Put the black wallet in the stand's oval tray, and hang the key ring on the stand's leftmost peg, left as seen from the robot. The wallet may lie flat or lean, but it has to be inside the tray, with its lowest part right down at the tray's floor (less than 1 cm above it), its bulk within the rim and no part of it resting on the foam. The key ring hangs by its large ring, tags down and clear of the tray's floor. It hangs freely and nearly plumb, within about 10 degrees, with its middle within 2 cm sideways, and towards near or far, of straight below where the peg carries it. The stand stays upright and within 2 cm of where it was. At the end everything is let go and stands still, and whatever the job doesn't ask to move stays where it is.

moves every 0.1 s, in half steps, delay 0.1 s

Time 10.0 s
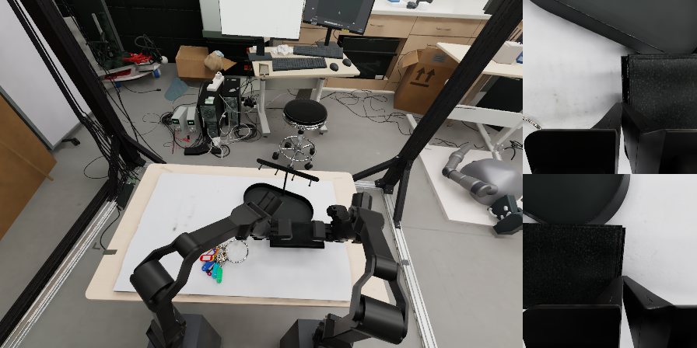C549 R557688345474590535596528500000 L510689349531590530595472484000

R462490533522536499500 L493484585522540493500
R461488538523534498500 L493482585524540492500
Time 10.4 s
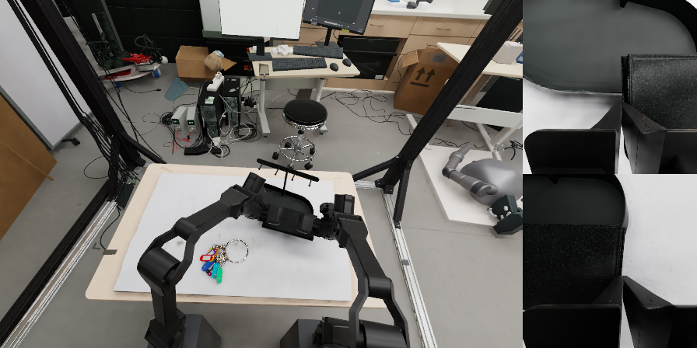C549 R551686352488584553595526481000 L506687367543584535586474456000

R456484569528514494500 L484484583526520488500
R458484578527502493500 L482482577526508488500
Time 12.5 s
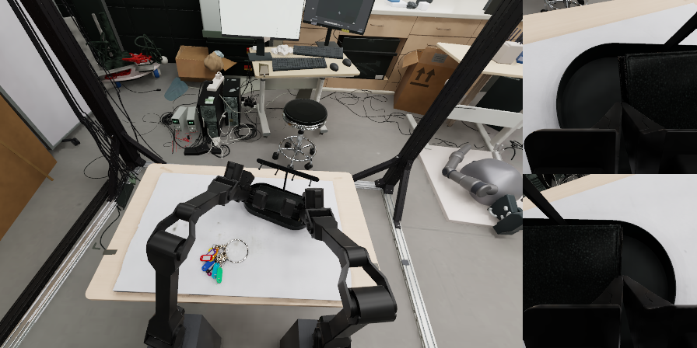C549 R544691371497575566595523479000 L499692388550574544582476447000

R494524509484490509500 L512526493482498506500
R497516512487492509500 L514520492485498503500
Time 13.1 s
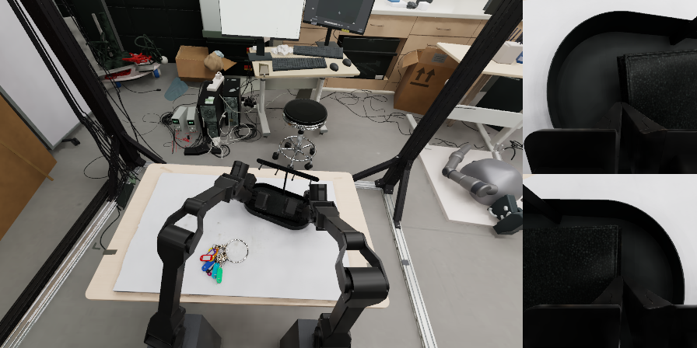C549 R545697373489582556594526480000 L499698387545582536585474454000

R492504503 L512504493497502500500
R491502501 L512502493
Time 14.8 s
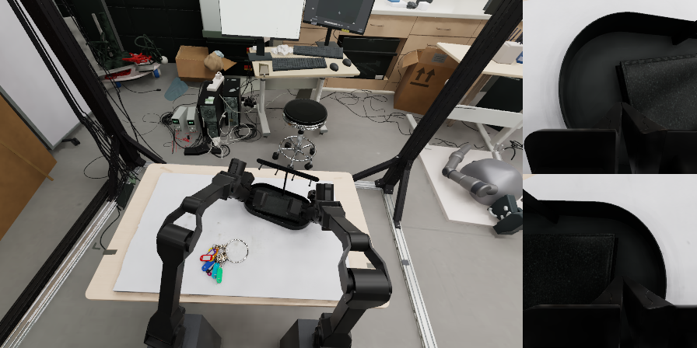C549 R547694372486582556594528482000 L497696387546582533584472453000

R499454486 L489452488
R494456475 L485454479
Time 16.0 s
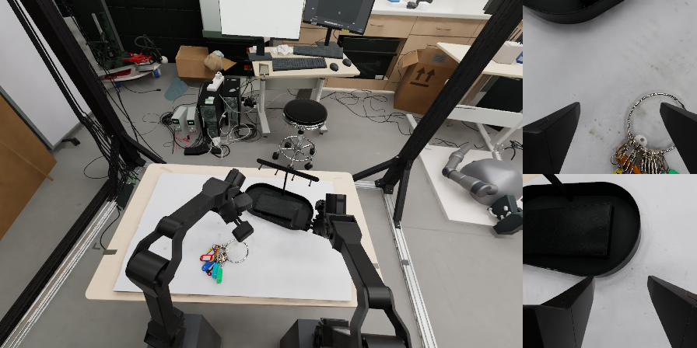C549 R549681349487582556593529479055 L479689347509599507554501416076

R524494465499510498527 L466516426485546531510
R522494472500508500511 L473514433487538522500
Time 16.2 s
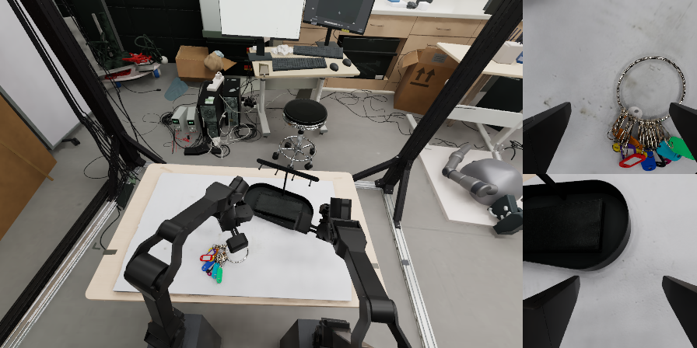C549 R551681346489582556593529476075 L476691339499600500537501407086

R516496481500506500510 L479510454492522513500
R512498486 L485506469496514508500
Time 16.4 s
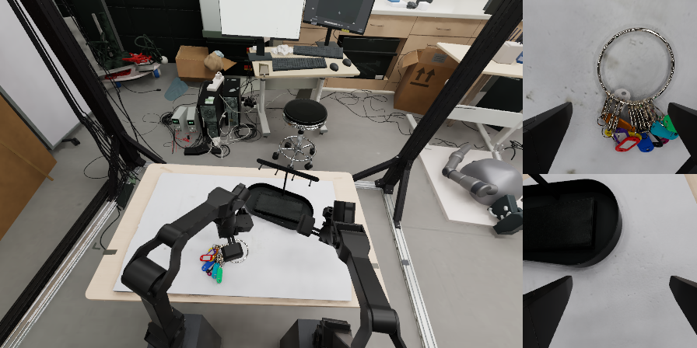C549 R553680344491582557592529473084 L474692334494600497529499404086

R502498493 L493502488500506503500
L499500496
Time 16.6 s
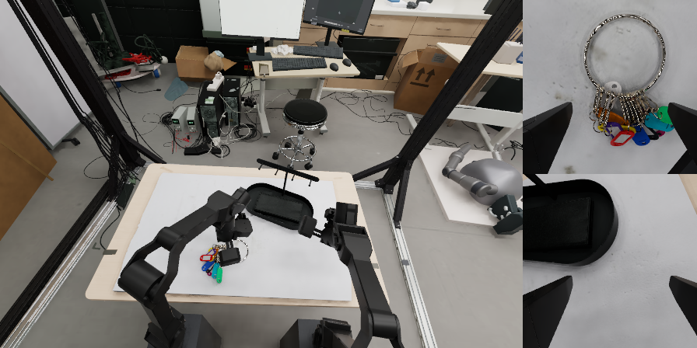C549 R554680343492582556592528473084 L473692333492600497527499404086

hold
hold
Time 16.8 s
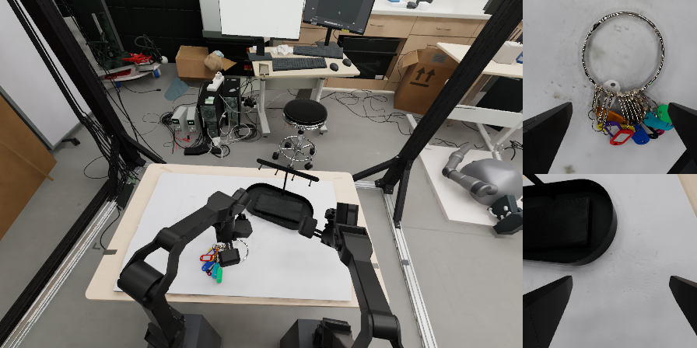C549 R554680343491582557592528473084 L473692333492600497526499404086

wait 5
L498510501
L499522498
L499536498
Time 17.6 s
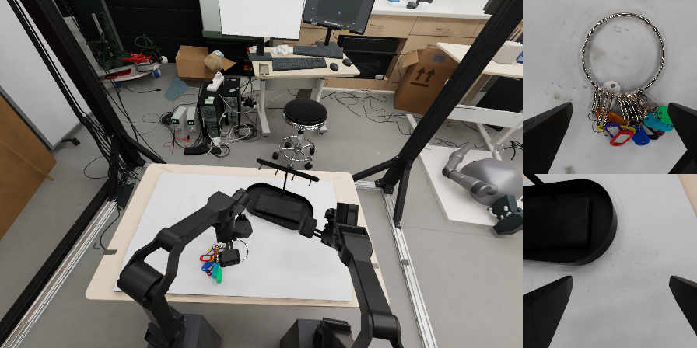C549 R554680343491582557592528473084 L473693333493600498526500404086

L499544498498498501500
L499538498
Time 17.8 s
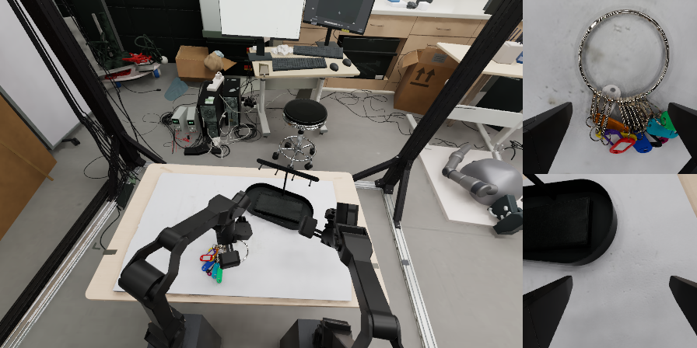C549 R554680343491582557592528473084 L473698332492600497526499404086

L499530498
L498520501
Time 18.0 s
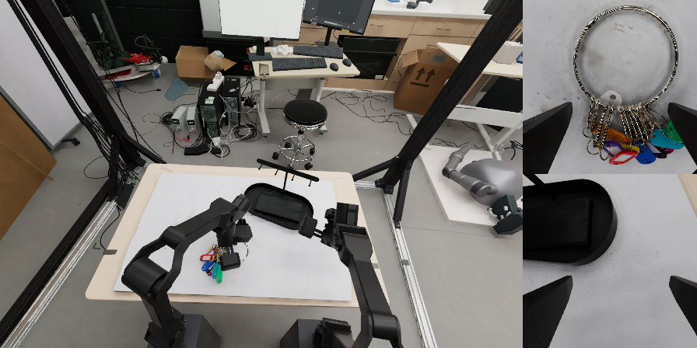C549 R554680343491582557592528473084 L473701332492600497527499404086

L497514500
L499508498500500500460
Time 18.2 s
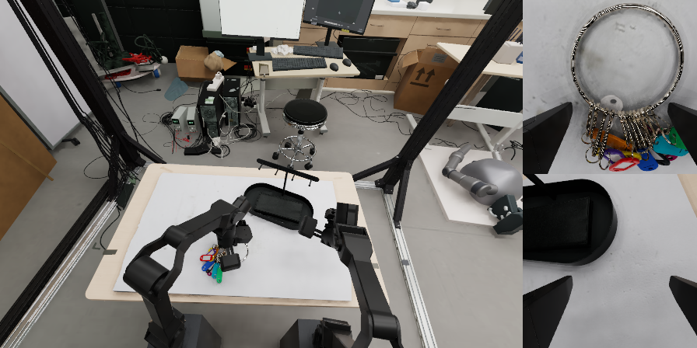C549 R554680343491582557592528473084 L473702332492600497527499404086

L499504498500500500460
L500502500500500500460
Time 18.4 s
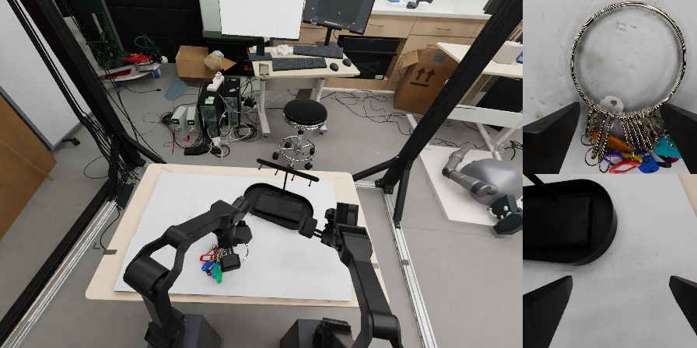C549 R554680343491582557592528473084 L473702332492600497527500404061

L500502500500500500460
L499502498500500500460
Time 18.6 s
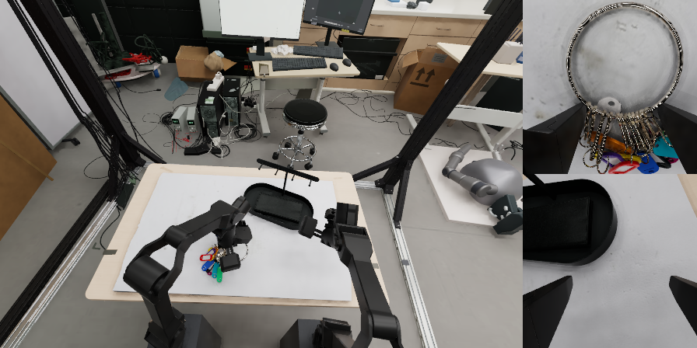C549 R554680343491582557592528473084 L473702332492600497527500404061

L499502498500500500460
hold
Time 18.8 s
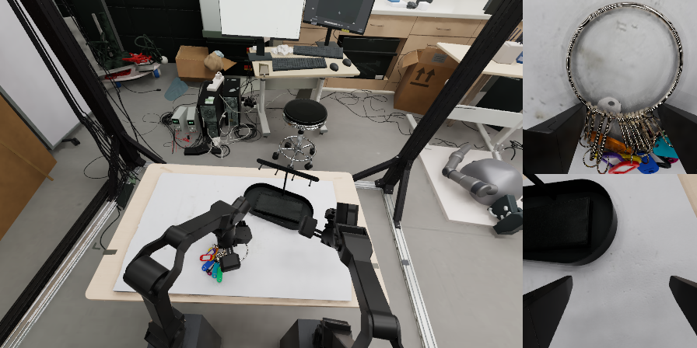C549 R554680343491582557592528473084 L473702332492600498527500404061

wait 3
L501486502
L502472506
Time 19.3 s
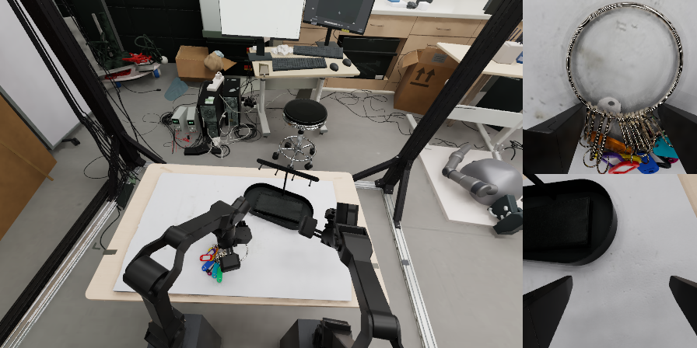C549 R554680343491582557592528473084 L473702333492600498527500404061

L509440519512494493490
L510418525527488486490
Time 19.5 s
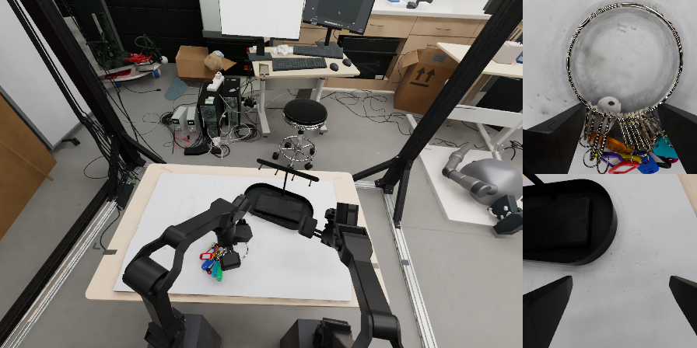C549 R554680343491582557592528473084 L473697333493600499528501404061

L517414537544482475490
L519422543551478468490
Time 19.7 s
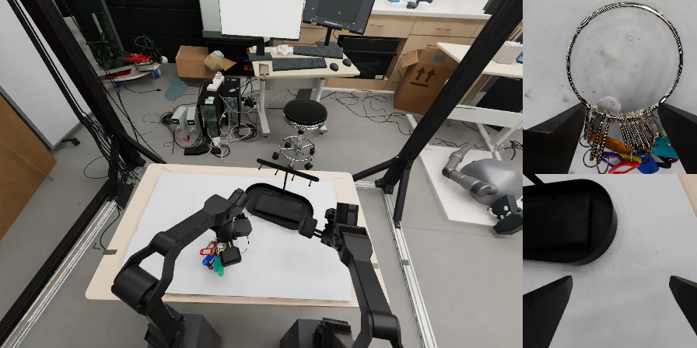C549 R554680343491582557592528473084 L475688337501599512534512407061

L522434551554476463490
L522442553554476463490
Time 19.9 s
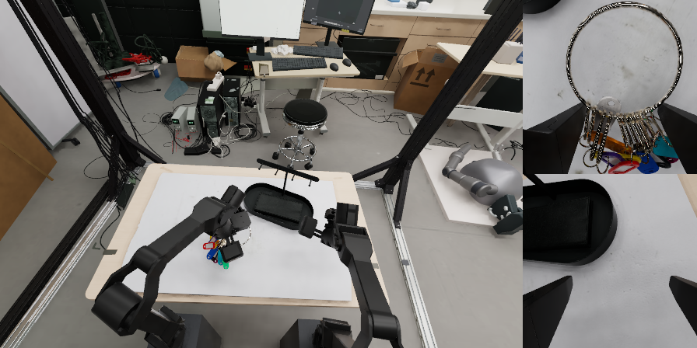C549 R554680343491582557592528473084 L477681342511594532544524413061

L524454557555478460490
L526458560554480455490
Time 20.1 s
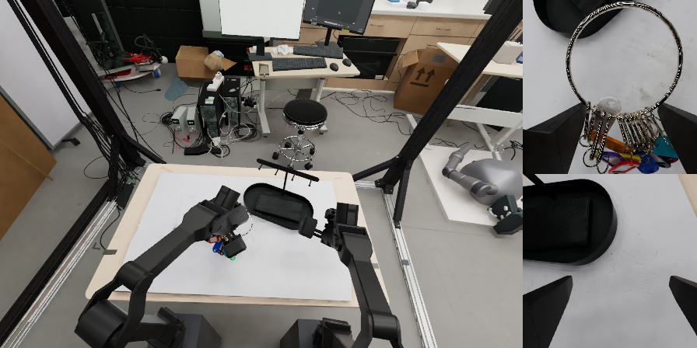C549 R554680343491582557592528473084 L479677347520584550554533423061

L525466561553480454490
L526468563552482452490
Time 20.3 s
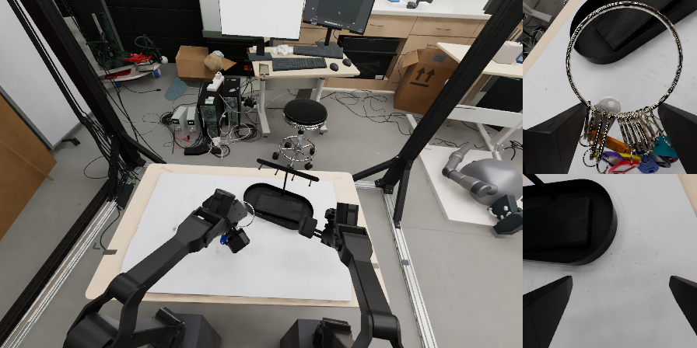C549 R554680343491582557592528473084 L481674353527570566565537434061

L528472566552486452490
L528472566551488451490
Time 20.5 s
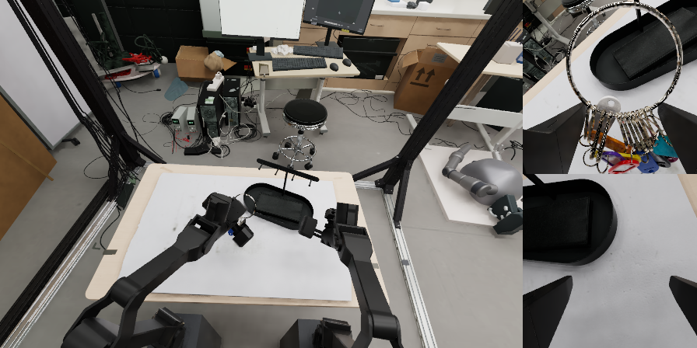C549 R554680343491582557592528473084 L484671360534552578574536444061

L530474572551490451490
L531476576549492449490
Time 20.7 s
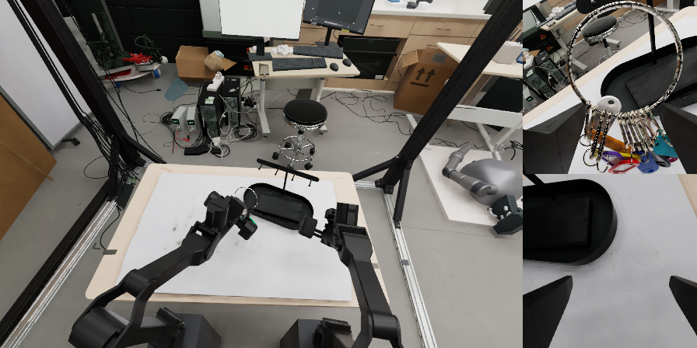C549 R554680343491582557592528473084 L487669367538532587582532453061

L535480581539494459490
L536484583529496469490
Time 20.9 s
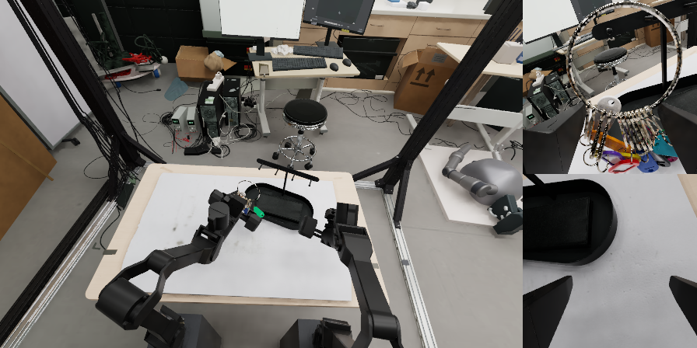C549 R554680343491582557592528473084 L491668375539512591588525459061

L533490575517498485490
L527494564508498494490
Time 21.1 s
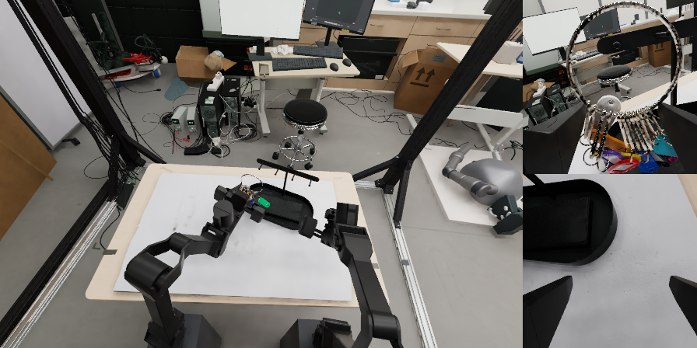C549 R554680343491582557592528473084 L494667383539504592589522461061

L517496544
L511500529
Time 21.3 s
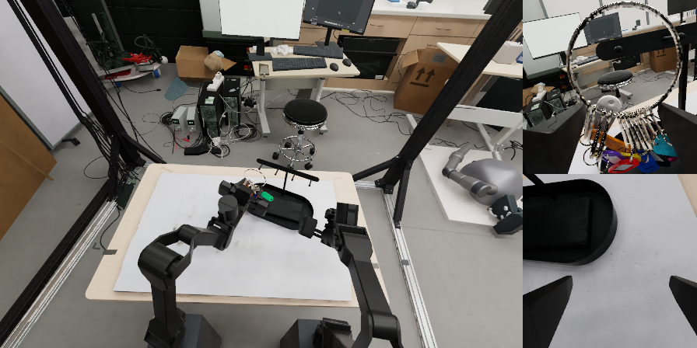C549 R554680343491582557592528473084 L496668388539503592590522462061

L505496514
L504496505
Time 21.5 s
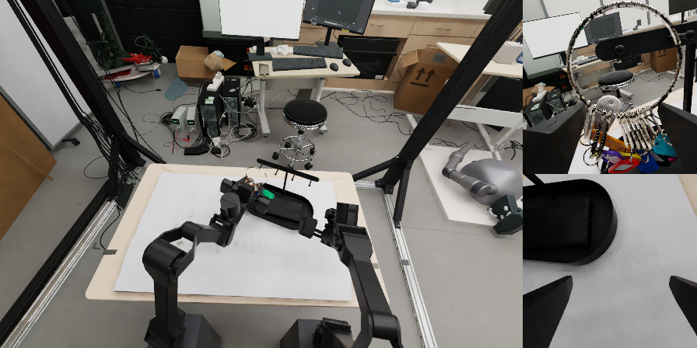C549 R554680343491582557592528473084 L497668389538504592590522462061

L501496502
L501496502
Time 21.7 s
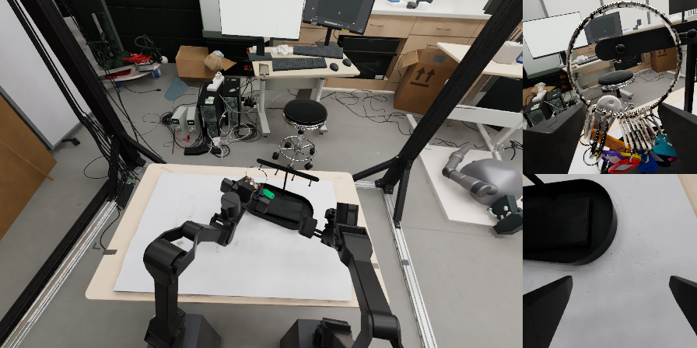C549 R554680343491582557592528473084 L497668389538503592590522462061

hold
L500496500
L500496500
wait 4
L502500506
L505502511
L511502522
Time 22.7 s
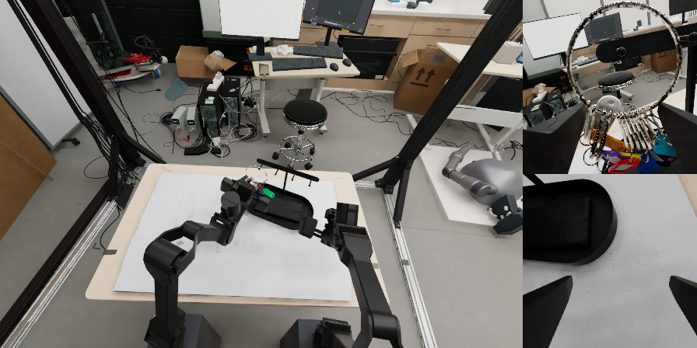C549 R554680343491582557592528473084 L497667390538503592590522462061

L514504529
L513504535
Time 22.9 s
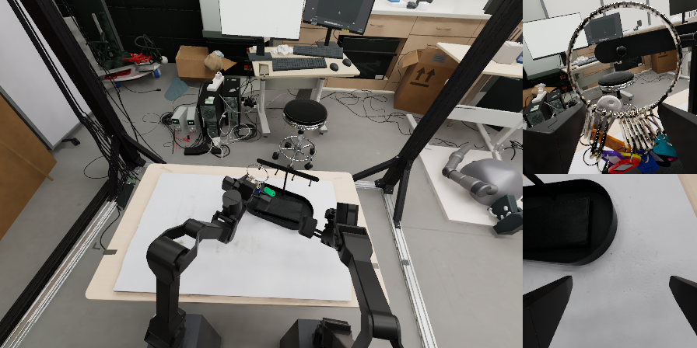C549 R554680343491582557592528473084 L499668393538503592590522462061

L515506534
L513512528
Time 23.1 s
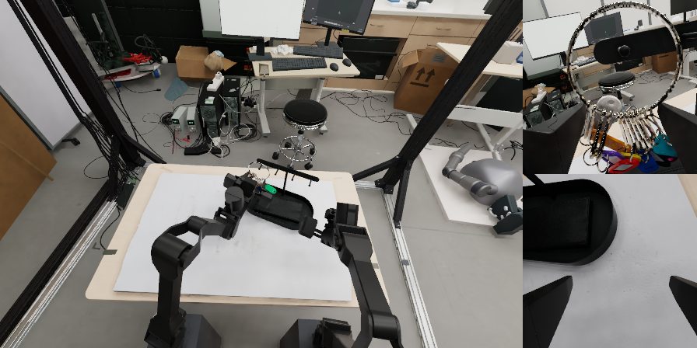C549 R554680343491582557592528473084 L500669397538503592590522462061

L511520522
L508522514
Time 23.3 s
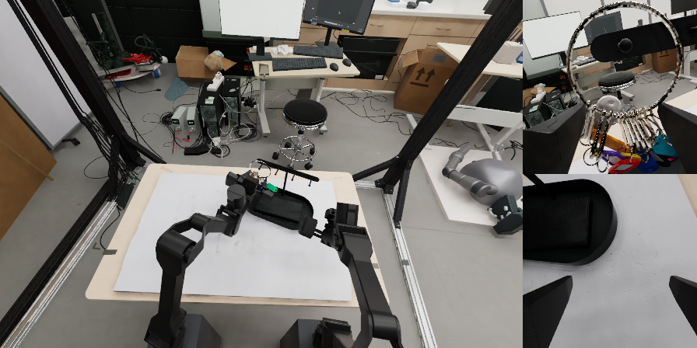C549 R554680343491582557592528473084 L501671399538503592590522462061

L505518511
L504518505
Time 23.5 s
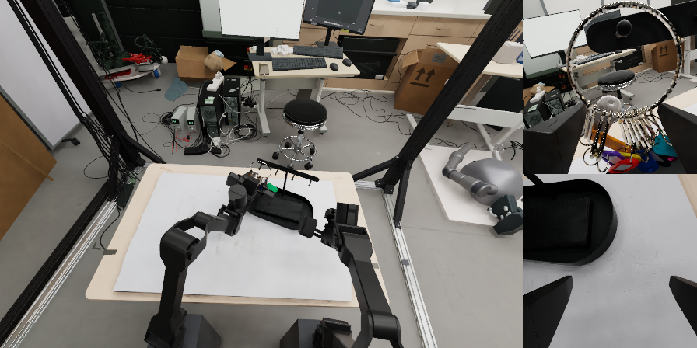C549 R554680343491582557592528473084 L501673400538503592590522462061

L503516500
L503510500
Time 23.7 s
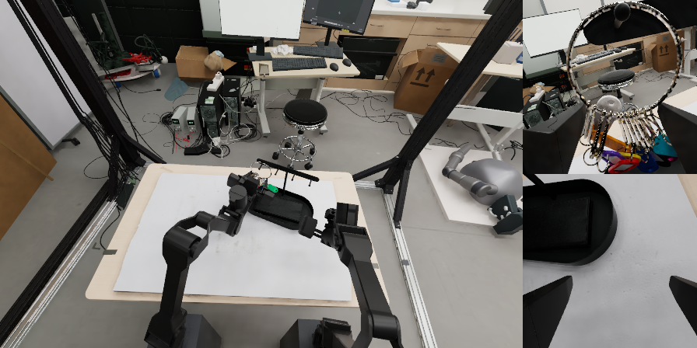C549 R554680343491582557592528473085 L501674400538503592590522462061

L502508499
L500506500
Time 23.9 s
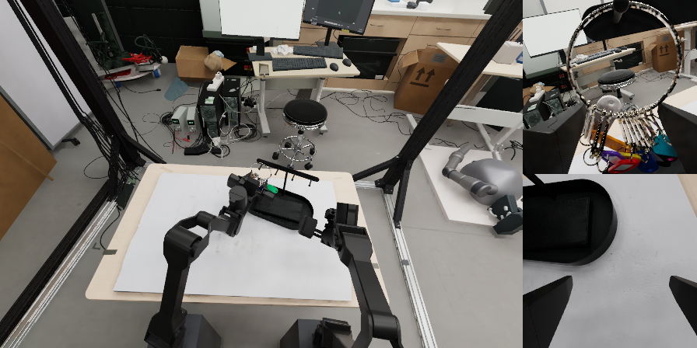C549 R554680343491582557592528473085 L501675400538503592590522462061

hold
hold
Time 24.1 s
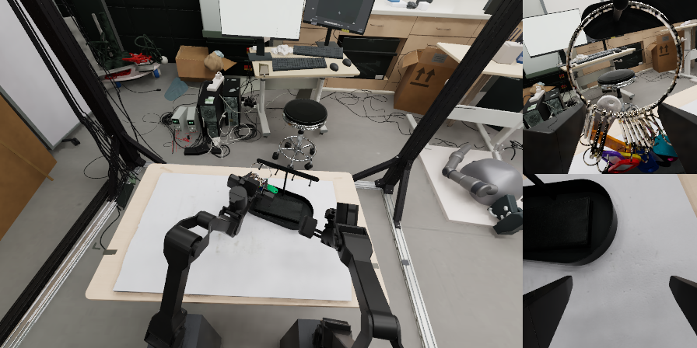C549 R554680343491582557592528473085 L501675400538503592590522462061

hold
L502502499500502500514
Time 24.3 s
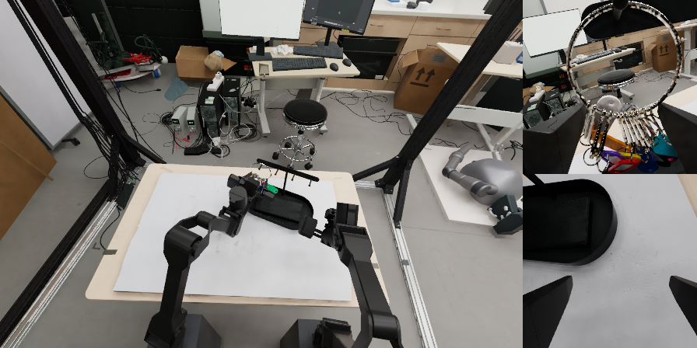C549 R554680343491582557592528473085 L501675400538503592590522462061

L500502500500500500513
L500500500500500500513
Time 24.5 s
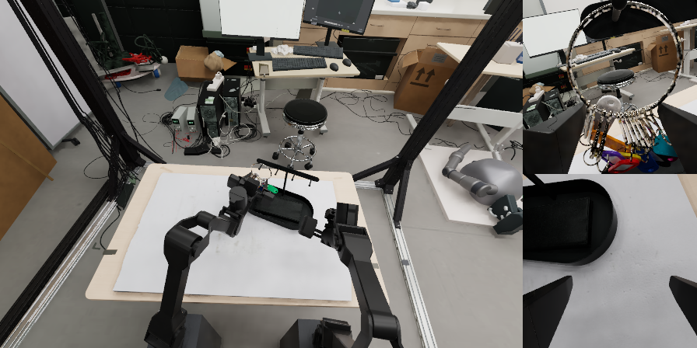C549 R554680343491582557592528473085 L502675400539503592590522462073

hold
hold
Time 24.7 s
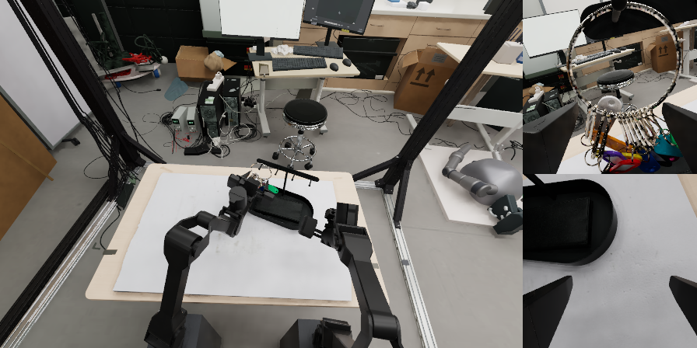C549 R554680343491582557592528473085 L501675400538503592590522462073

hold
hold
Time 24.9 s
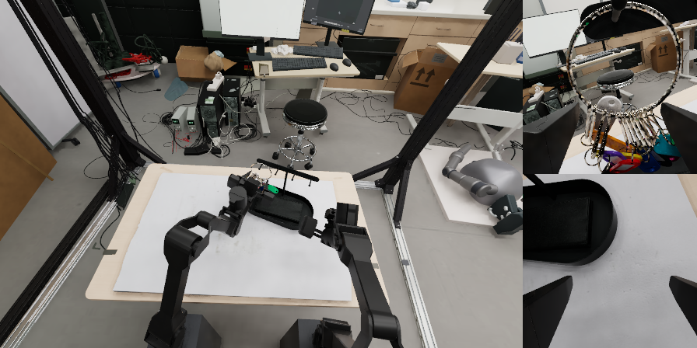C549 R554680343491582557592528473085 L501675400538503592590522462073

hold
L500500500500500500513
L500500500500500500513
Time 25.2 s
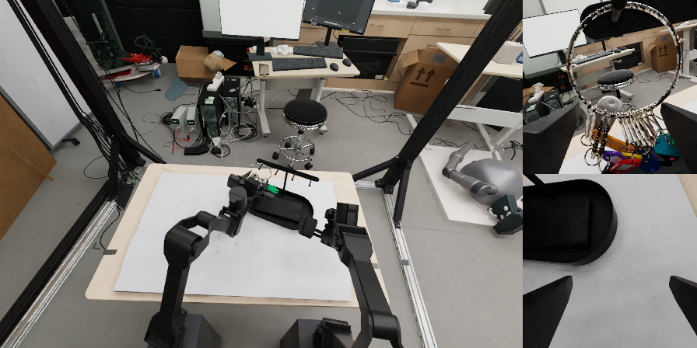C549 R554680343491582557592528473085 L501675400538503592590522462079

L500500500500500500507
hold
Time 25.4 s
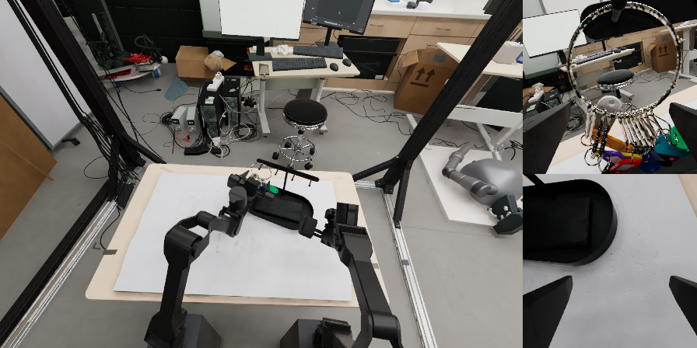C549 R554680343491582557592528473085 L501675400538503592590522462086

hold
hold
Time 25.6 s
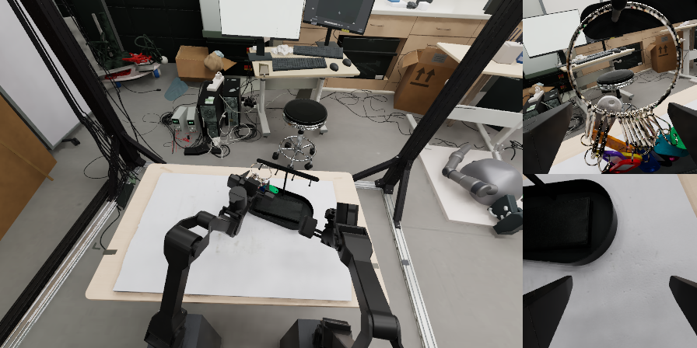C549 R554680343491582557592528473085 L501675400538503592590522462085

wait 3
L496500491
L491498481
L484496457497500502500
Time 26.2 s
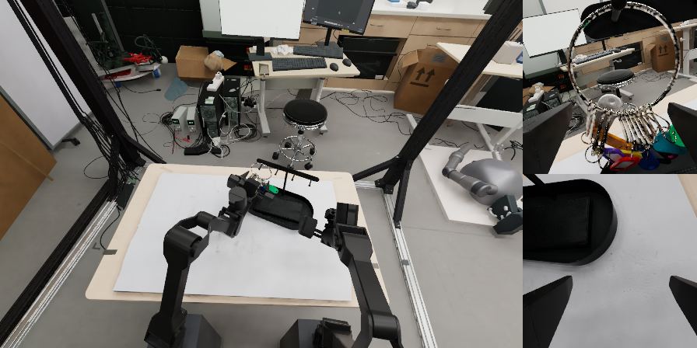C549 R554680343491582557592528473085 L501675399538503592590522462085

L476492440494500505500
L471494430491500504500
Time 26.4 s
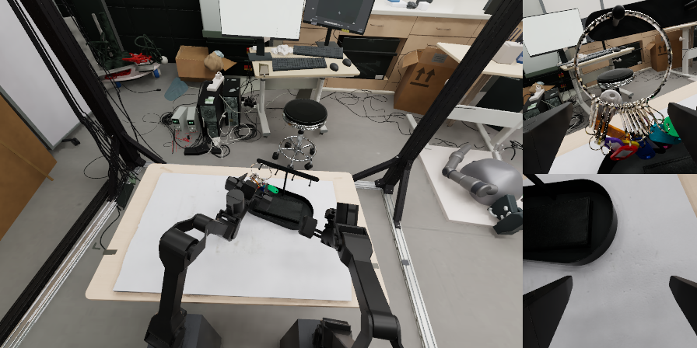C549 R554680343491582557592528473085 L498674393539505592589522461085

L469494431491500504500
L479494448
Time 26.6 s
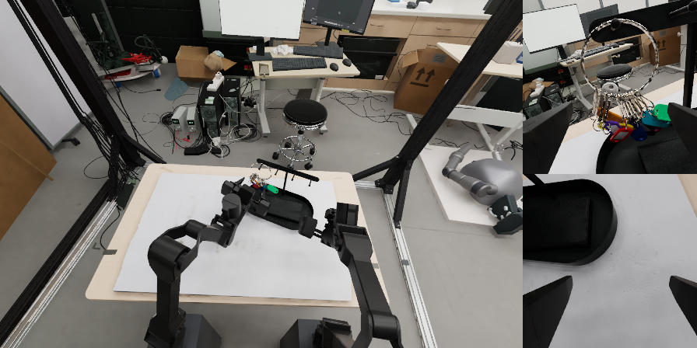C549 R554680343491582557592528473085 L495673386539509592589523460085

L486496468
L495498486
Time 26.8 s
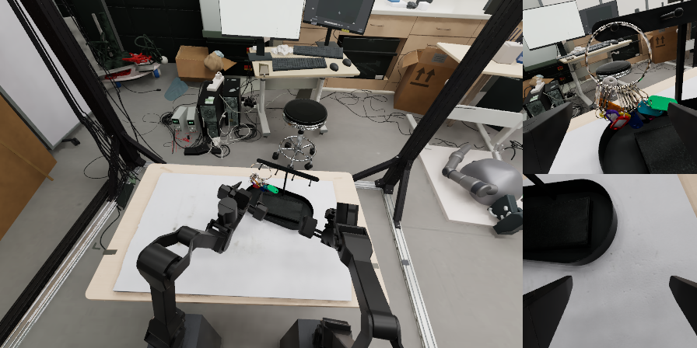C549 R554680343491582557592528473085 L494672382539510592589523460085

L498500497
hold
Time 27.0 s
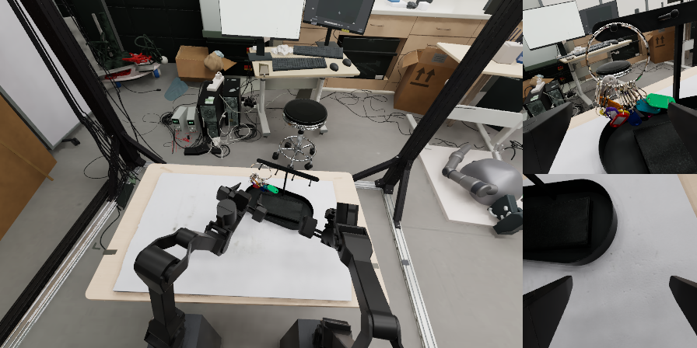C549 R554680343491582557592528473085 L494672382539510592589523460085

hold
hold
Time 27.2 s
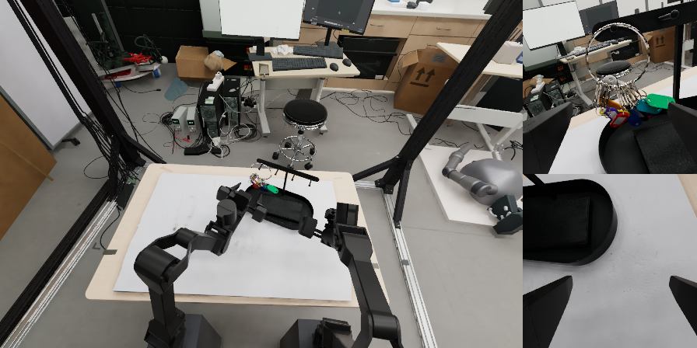C549 R554680343491582557592528473085 L494672382539510592589523460085

hold
hold
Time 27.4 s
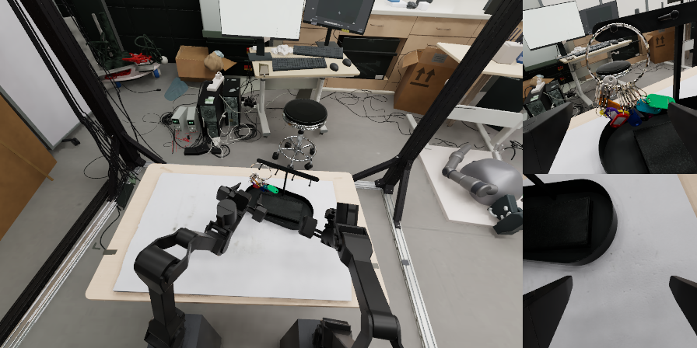C549 R554680343491582557592528473085 L494672382539510592589523460085

hold
hold
